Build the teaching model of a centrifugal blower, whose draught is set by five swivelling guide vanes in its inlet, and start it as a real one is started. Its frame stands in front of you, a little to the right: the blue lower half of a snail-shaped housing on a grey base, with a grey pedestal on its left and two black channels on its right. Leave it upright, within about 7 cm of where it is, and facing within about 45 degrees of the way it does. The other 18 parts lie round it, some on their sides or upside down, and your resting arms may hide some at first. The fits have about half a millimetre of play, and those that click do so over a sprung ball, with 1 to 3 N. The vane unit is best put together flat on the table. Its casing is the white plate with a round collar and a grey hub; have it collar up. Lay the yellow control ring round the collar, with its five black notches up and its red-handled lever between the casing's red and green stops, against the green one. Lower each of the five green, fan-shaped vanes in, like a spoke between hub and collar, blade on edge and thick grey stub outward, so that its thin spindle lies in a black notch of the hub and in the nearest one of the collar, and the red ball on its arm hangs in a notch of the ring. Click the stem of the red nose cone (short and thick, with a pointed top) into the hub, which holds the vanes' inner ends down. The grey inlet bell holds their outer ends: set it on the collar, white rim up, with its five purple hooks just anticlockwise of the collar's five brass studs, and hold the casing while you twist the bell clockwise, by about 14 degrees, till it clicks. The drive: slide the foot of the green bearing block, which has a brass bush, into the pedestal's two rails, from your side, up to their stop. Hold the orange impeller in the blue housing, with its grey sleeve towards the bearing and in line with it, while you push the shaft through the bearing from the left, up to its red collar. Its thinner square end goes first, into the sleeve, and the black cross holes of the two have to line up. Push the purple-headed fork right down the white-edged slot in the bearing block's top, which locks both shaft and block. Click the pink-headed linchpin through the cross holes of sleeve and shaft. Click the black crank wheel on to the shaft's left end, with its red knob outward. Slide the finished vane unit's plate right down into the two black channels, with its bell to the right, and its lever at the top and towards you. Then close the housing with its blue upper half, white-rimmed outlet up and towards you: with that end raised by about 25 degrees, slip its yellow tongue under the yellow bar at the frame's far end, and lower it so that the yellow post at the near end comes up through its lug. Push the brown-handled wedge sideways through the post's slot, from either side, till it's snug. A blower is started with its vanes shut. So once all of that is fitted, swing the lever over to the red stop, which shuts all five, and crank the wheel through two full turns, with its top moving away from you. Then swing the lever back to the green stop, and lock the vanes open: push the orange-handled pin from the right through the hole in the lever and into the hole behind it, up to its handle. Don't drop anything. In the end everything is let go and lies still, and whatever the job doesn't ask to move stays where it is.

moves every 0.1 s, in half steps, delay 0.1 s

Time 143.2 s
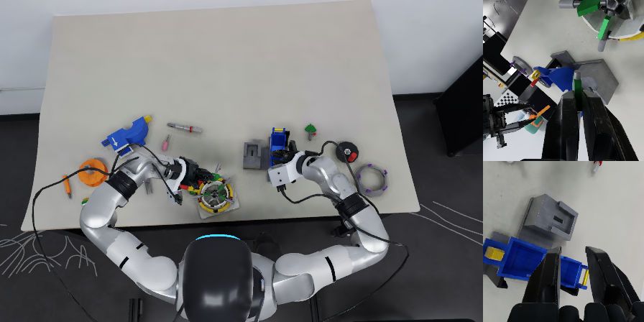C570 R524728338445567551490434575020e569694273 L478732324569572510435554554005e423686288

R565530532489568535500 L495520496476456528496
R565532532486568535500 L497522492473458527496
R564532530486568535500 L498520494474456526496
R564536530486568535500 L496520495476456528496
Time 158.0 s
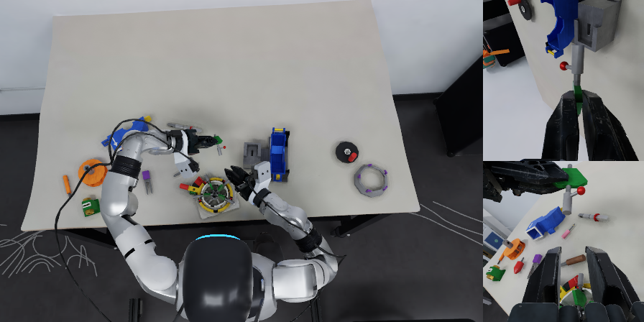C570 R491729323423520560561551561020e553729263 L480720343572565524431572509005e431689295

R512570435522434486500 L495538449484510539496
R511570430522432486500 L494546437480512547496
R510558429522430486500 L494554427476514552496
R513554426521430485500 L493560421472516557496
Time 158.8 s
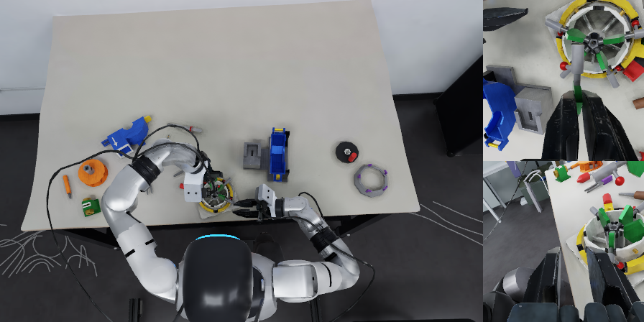C570 R494744300404526495502526596020e561722263 L478738317518598491403519513005e436686297

R511504470509472491500 L488556442481508546496
R509500479507478493500 L489550461487506534496
R506498488505488496500 L492540481494502519496
R505498496 L496536491497502512496
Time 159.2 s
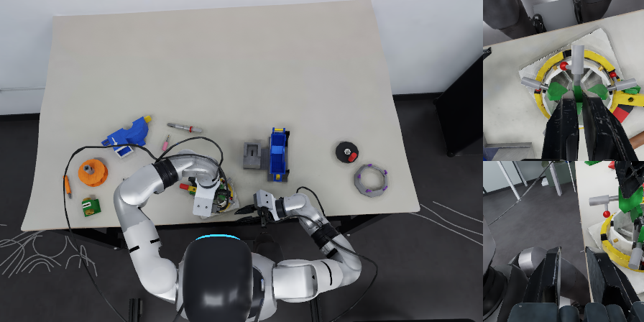C570 R494744296406529484490523597020e561721264 L477746310500598482401503516005e441687300

R504500502 L494528502500500507496
R504500502 L496522505
R505500504 L497512507
R505500504 L499508506
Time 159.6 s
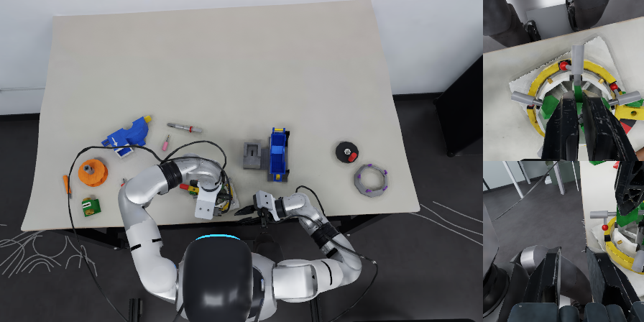C570 R495744296406529483490523597020e561721265 L477749310498598482401501515005e442689300

R502500503 L498504504
L500504503
L500504503
L498504501
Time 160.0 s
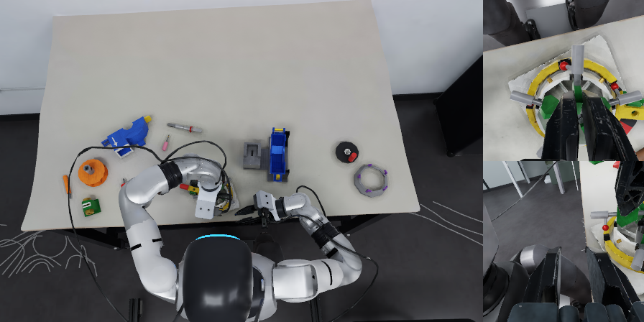C570 R495744296406529483490522597020e561721265 L477749310498598482401500515005e442689300

L497502502
hold
hold
hold
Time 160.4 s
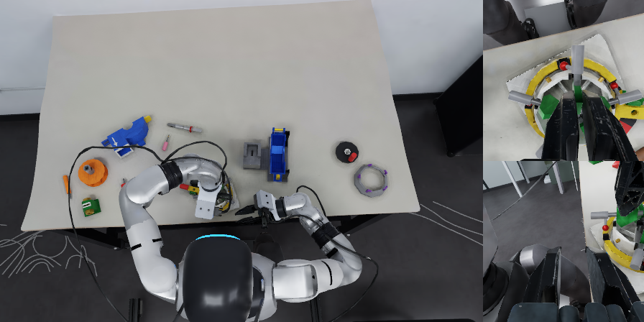C570 R495744297406530484490522597020e561721265 L477749310497598482401500515005e442690300

L500506500
L501510502
L501514502
L501516502
L501516502
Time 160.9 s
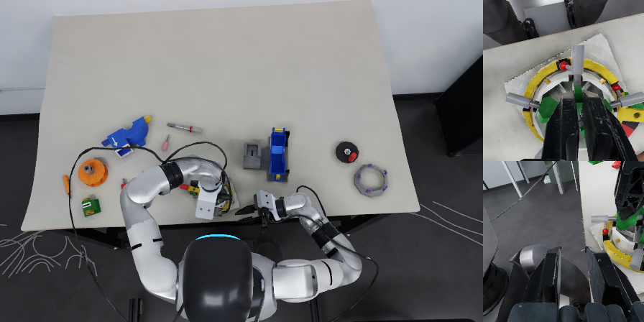C570 R495744297406529484490522597020e561721265 L477752310497598482401500515005e442691301

L501516502
L500514503
L498508501
hold
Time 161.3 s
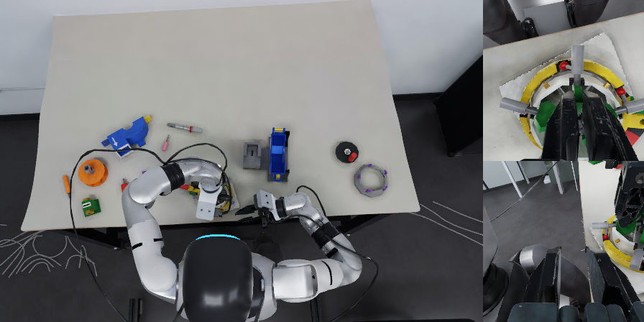C570 R495744297406529484490522597020e561721265 L477754310497598482401500515005e443692301

hold
L500500500
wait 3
L500500500500500500514
L500500500500500500508
L500500500500500500505
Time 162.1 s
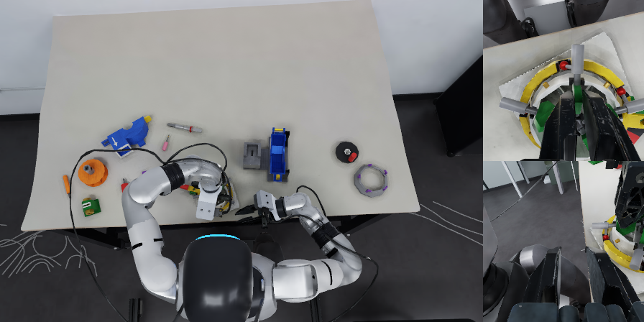C570 R495744297406529484490522597020e561721265 L476754311497598483401500515014e443692301

hold
hold
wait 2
L501486502
L502474503
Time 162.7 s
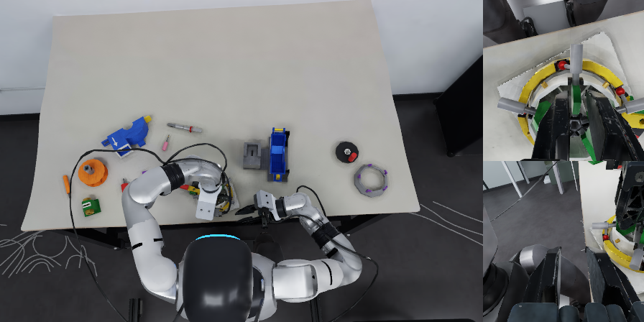C570 R495744297406529484490522597020e561721265 L477754311497598483401500515013e442691300

L495458506502500499500
L489448508504498499500
L460442507514492499500
L439442505524488500500
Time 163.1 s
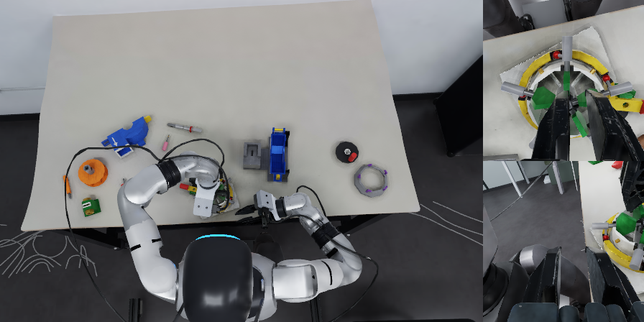C570 R495744297406529484490522597020e561721265 L472744312497599488401499511013e436685296

L414450501536486501500
L402460502542486504500
L394474503547486503500
L389482506548484505500
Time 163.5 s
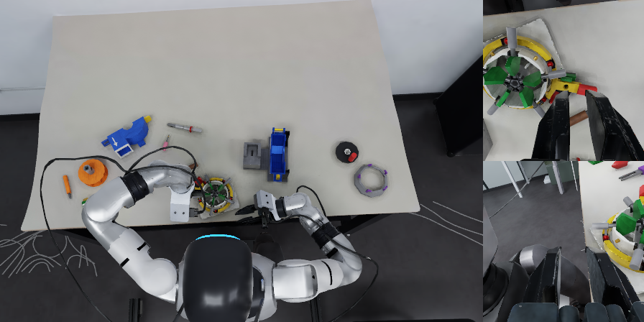C570 R495744297406529484490522597020e561721265 L455737312496600508400496500013e423680285

L388496509548484505500
L388506509549484506500
L388518509549486506500
L388524512549486506500
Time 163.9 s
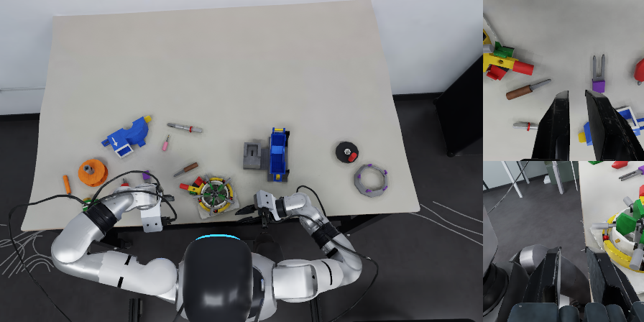C570 R495744297406529484490522597020e561721265 L434738313492593536401497485013e413680266

L389540511545486507500
L396548513543486508500
L416550514535490507500
L435546515528492504500
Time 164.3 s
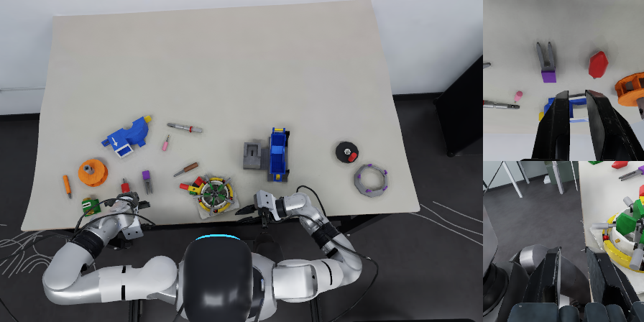C570 R495744297406529484490522597020e561721265 L417746314485582556403500474013e411681255

L456538514517496503500
L473534510510498503500
L483526507
L491522504
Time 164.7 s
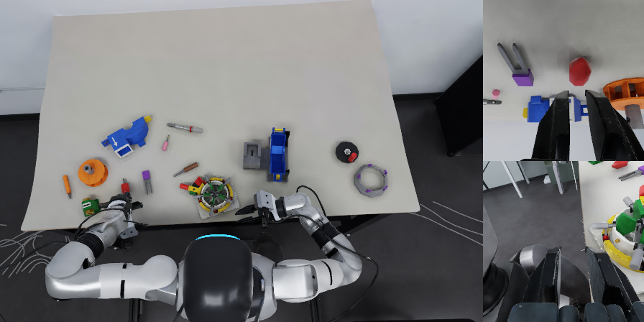C570 R495744297406529484490522597020e561721265 L412752317484577562404501473013e411683258

L491512501
L492508496
L494506492
L495506494
